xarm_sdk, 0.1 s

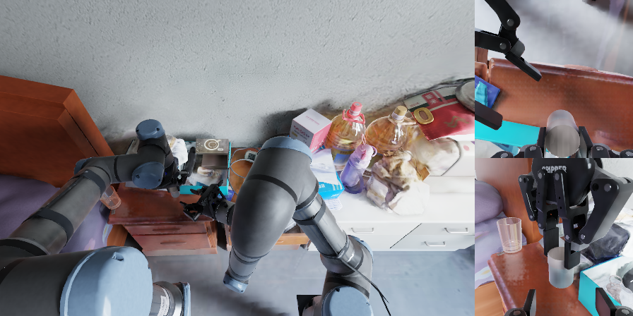R 384 165 494, 49 82 -29, 86 -51 0, 60. L 414 220 510, 1 0 -100, -17 99 0, 35. Camera -98 -43 1299, 64 2 -77, 1 -100 -2
right.set_servo_cartesian([383.9, 164.8, 493.7, 179.3, -72.9, 60.3])
right.set_gripper_position(584)
left.set_servo_cartesian([413.8, 219.6, 509.6, -179.9, 0.3, -170.3])
left.set_gripper_position(339)

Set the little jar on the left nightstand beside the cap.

right.set_servo_cartesian([391.2, 178.0, 488.0, 179.1, -72.9, 60.4])
right.set_gripper_position(583)
left.set_servo_cartesian([413.5, 219.7, 509.2, -179.9, 0.3, -170.2])
left.set_gripper_position(0)
